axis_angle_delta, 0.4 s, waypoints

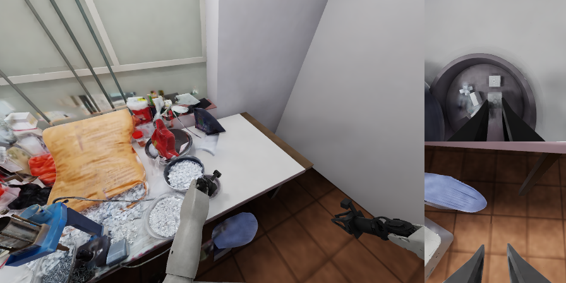R 400 -533 110, 47 27 -84, 50 -86 1, 30. L 594 76 51, 47 -27 -84, -66 -74 -13, 17. Base. Camera 159 58 833, 74 2 -67, 2 -100 -1

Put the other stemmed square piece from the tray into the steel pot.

right position: 0.0 0.0 0.0; rotation: -0.59 -0.76 0.28 0.1; gripper: 3.0
left position: 0.0 -0.3 -0.6; rotation: -0.87 -0.42 -0.25 0.4; gripper: 0.0
base: 0.0 0.0 0.0
